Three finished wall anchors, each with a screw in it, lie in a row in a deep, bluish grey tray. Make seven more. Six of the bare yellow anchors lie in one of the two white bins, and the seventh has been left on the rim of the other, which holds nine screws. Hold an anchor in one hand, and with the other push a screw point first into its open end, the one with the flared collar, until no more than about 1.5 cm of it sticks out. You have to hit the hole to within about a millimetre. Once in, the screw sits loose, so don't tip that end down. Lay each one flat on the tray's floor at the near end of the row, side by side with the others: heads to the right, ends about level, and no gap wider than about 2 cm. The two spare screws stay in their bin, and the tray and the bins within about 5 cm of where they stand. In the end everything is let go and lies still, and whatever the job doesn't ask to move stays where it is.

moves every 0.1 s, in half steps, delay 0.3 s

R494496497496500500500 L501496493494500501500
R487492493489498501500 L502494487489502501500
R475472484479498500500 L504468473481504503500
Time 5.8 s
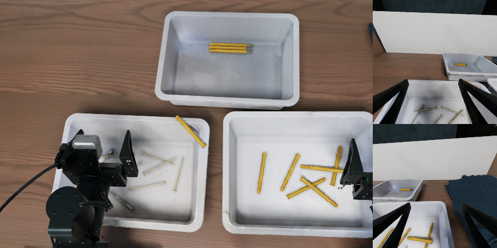C568 R572671309504510599600502496092 L447671317507514599600497494091

R466442475474498498500 L506432460480508504500
R462424470471502497500 L507414453476510506500
R467422472468508499500 L510416451474514507500
R474428473467514502500 L512422451471514509500
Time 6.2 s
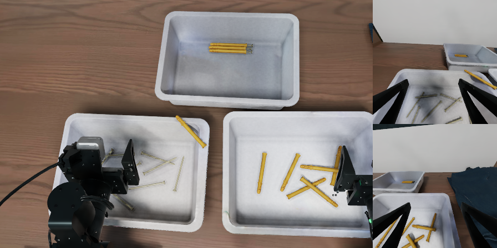C568 R566674306497529596600502502092 L447676312507534594600496494091

R479428477468518503500 L512426451471516509500
R477436478471518504500 L513436452471514509500
R471444479470518507500 L514446454471516509500
R465460480470516507500 L510460454470514511500
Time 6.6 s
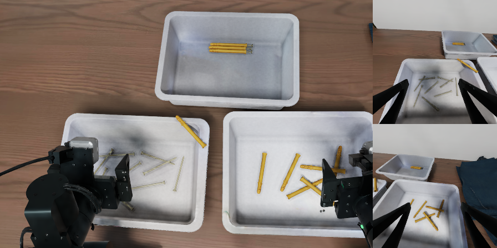C568 R556668299494555583600497509092 L448669302510558581600496491091

R457470482469516510500 L505470454468512512500
R455482483470514511500 L503480462473510514500
R457486487474512511500 L499486473481506512500
R461490487480510513500 L497488481489502508500
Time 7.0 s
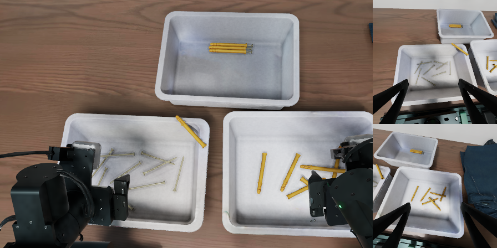C568 R550666293498575566599494510092 L450666291513577562599496484091

R470488491487508514500 L494484492496496505500
R473488492490506512500 L495482498
R474488493490504510500 L496484502503498501500
R474488493491502509500 L498486501
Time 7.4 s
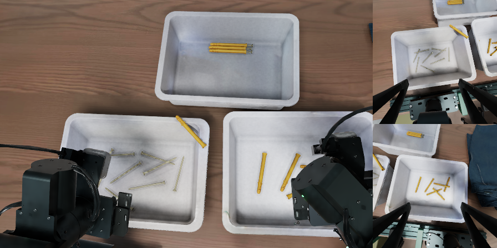C568 R546667290501585553600495507092 L451668286512586550598499479091

R475490495491502509500 L498488501
R477490494493502508500 L500490500503500501500
R480488497495502507500 L500492500
R481486499498502508500 L498494501
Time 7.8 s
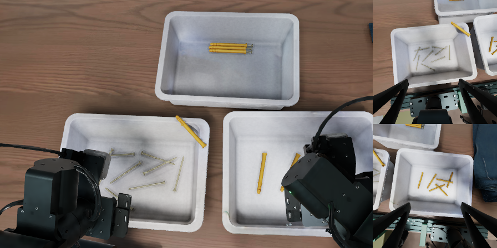C568 R543669288501589546600495507092 L450669286511586549598499480091

R484488499498502508500 L498498501
R487488500499502507500
R489484501501502506500
R490482503503502505500 L498496501
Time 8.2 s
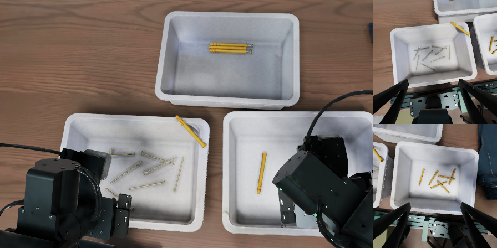C568 R541670287501591542600496507092 L451669285511587549598499480091

R491482505504502507500 L498496501
R491482505504502507500 L498496501
R491482505504502507500
R493484504505502504500
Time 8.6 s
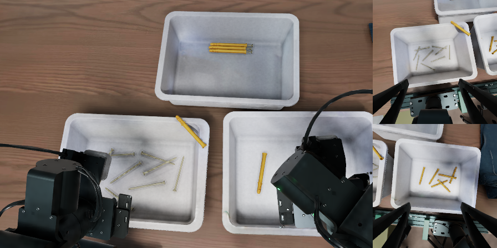C568 R541671287501591541600496507092 L451669285511587549598499480091

R496490502
R499494503
hold
hold
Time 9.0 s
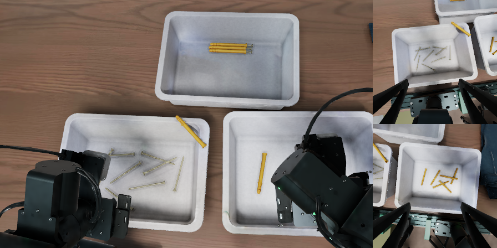C568 R540669287498591542600499507092 L450669285510586550598500480091

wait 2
R503500501495502498500 L503500505498506501500
R503500501490502498500 L506500511496510500500
R499502498475500500500 L513500525490526503494
R498504496462498500500 L521498534486538503494
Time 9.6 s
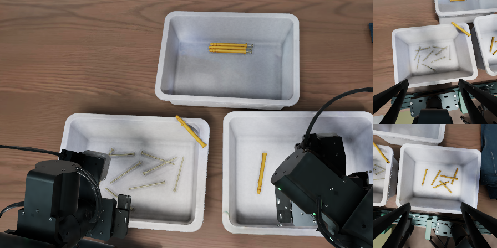C568 R540668287499591542600499506092 L450669285510586550598500480091

R492506493454494502500 L529494541486550503480
R486506491450492504500 L534486547489558501483
R483506489451492506500 L533482550490560503474
R484504491455492508500 L533482550491560505482
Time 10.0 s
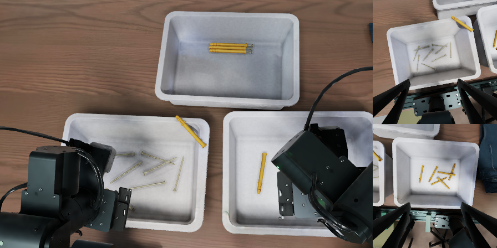C568 R541668288504596527600496502092 L451671289512591539595501470077

R484504491468492508500 L532492551493558504475
R486502494480492509500 L533504553496558505483
R487502493489470508500 L532530548496556505486
R493502495492448506500 L531546545496554505494
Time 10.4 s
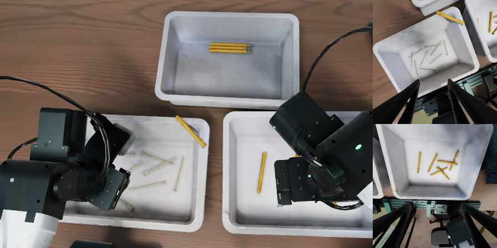C568 R541668287504600504600496504092 L455671297517595525584499446043

R493504495493440504500 L524548533496546505500
R495504496493426504500 L521564523491542505500
R495504496495414503500 L521574518489542506500
R496502497495410503500 L518578517488540507500
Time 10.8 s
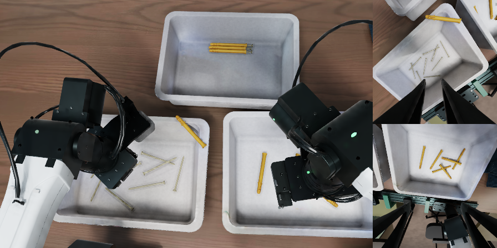C568 R540668287503600501598497521092 L458678305517597517569501427029

R496502497495404503500 L515582512490536507500
R496502497495398503500 L511584512492532506500
R495504496495404503500 L507578505492526506500
R495504496495392503500 L503572496491518505500
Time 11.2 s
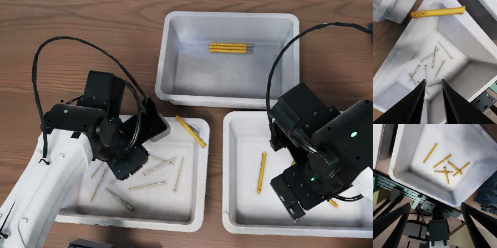C568 R540668287503600501582497558092 L461690310517598511555500416029

R495504496495378503500 L502566492495514503500
R495504496494366501500 L500548491495510503500
R495504496494358501500 L501530488494508501500
R495504496495366503500 L501514493496506500500
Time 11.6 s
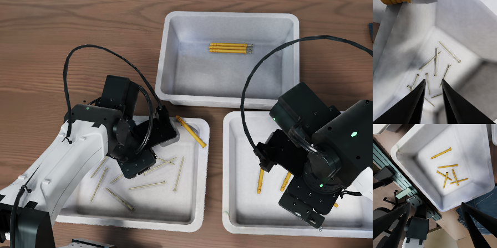C568 R540668287503600501543497590092 L462702312515598509547501412029

R495504496495374503500 L502510495
R496504505494406501500 L501510493
R496506514496436500500 L501510493
R496526536498448496492 L501510493
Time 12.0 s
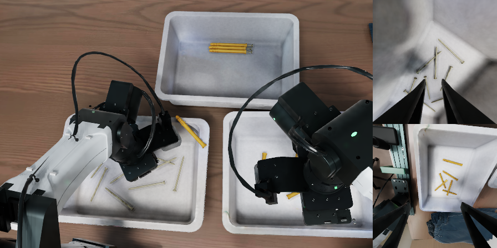C568 R541668287503600502481499598092 L462704311514599507546500411029

R498544551499450494492 L502508495
R501540540499460494495 L503504496
R505554531498464492476
R506568533498464492476
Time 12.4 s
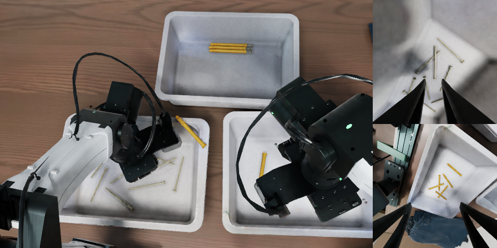C568 R540670292503600503453499588084 L462705310514599506544499410029

R510586536496462488489
R513568516493470490500
R513566516493470490475
R509572525496468493475
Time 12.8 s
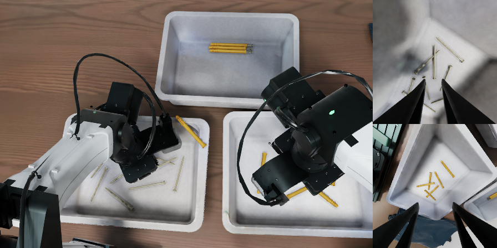C568 R539678300505600508439497579060 L462705310514599506544499410029

R510588531497466490488
R515570510493472490500
R516564501491478491489
R513562500493482495489
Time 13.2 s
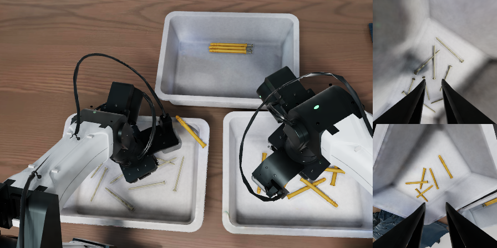C568 R538687307507599511428497570036 L462705310514599505544499410029

R512566498493486495495
R513562491491488496500
R511552492493490495500
R512544489491492496500
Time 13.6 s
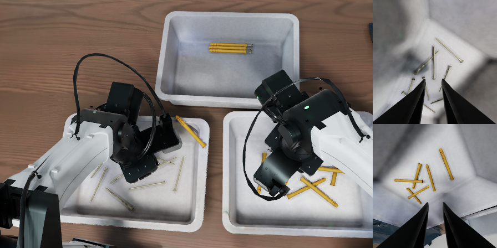C568 R539695310508599513422498563026 L462705310515599505544498410029

R511540487491494496500
R512538485492494498500
R512540485492496498500
R513540482492498498500
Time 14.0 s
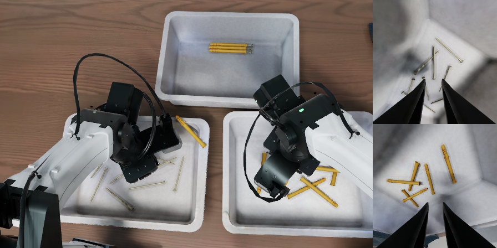C568 R539699311509599513420499560026 L462705310515599505544498410029

R511540483492498498500
R513536482492498498500
R511530483492498498500
R511526483492498498500
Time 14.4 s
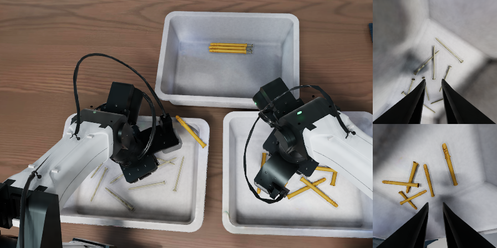C568 R539702311509599513420499560026 L462705310515599505544498410029

R511524483492498498500
R511524483492498498500
R511522483492498498500
R511522483493498499500
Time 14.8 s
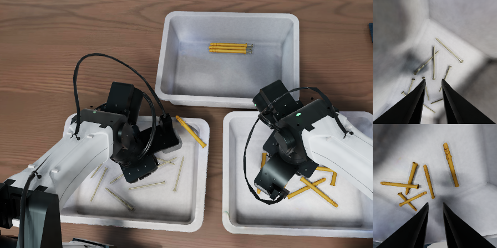C568 R539703311509599513420499560026 L462705310515599505544498410029

R509518486493498499500
R502510492
R500504496
hold
hold
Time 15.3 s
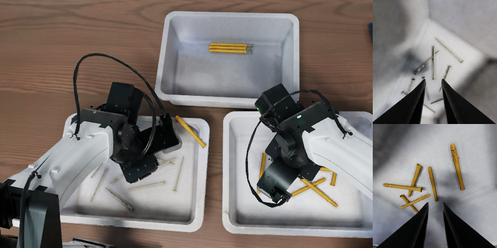C568 R541706309510599510419502559026 L462705310515599505544498410029

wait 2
R498508496501500502506 L500508500
R498514492501500502506 L499516498
R499526489 L498528496500502500500
R497532490 L497534495
R496526493 L497526495
